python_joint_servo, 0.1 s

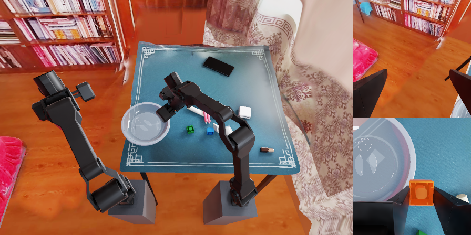R joints 35 115 90 -42 -4 -9, 378 52 85, 28 29 -92, 71 -71 -1, 27. L joints 35 71 75 -44 -1 2, 294 435 284, 62 44 -65, 56 -83 -2, 86. Camera -146 33 920, 50 0 -87, 1 -100 1
right.servo_j([0.618, 2.006, 1.570, -0.734, -0.074, -0.152])
right.gripper.move(0.027)
left.servo_j([0.603, 1.244, 1.308, -0.770, -0.009, 0.026])
left.gripper.move(0.086)

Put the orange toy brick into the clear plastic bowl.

right.servo_j([0.739, 2.139, 1.750, -0.734, -0.032, -0.040])
right.gripper.move(0.021)
